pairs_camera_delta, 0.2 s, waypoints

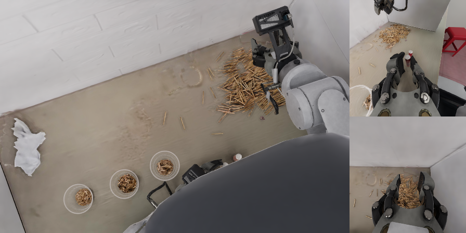R 199 -173 975, -26 -61 75, 94 -34 5, 46. L 104 113 951, 68 -64 37, 72 69 -13, 13. Camera 1024, 0 -16 -99

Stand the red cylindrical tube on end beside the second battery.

R: position x=+0 y=+0 z=+0 rotation rx=-0.1 ry=+0.0 rz=+0.0 grip=-1 | L: position x=-2 y=+15 z=+21 rotation rx=+1.6 ry=+0.3 rz=+1.8 grip=-6
